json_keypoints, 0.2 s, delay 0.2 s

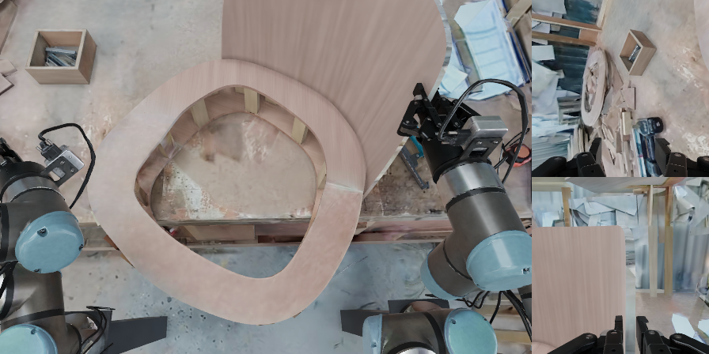R 407 -308 504, 97 1 -25, 1 -100 0, 17. L 356 432 395, 63 61 -49, -35 -34 -87, 59. Camera 80 -16 999, 34 -3 -94, -3 -100 2
{"right": {"points": [290.9, -309.2, 533.8, 406.8, -289.3, 503.7, 407.2, -326.6, 503.8]}, "left": {"points": [280.1, 358.8, 453.1, 341.8, 418.3, 360.3, 369.5, 444.9, 429.4]}}

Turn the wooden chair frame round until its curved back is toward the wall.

{"right": {"points": [290.6, -309.6, 534.6, 406.6, -292.7, 504.6, 407.0, -324.1, 504.6]}, "left": {"points": [280.3, 358.7, 453.1, 341.8, 418.3, 360.2, 369.5, 445.1, 429.6]}}
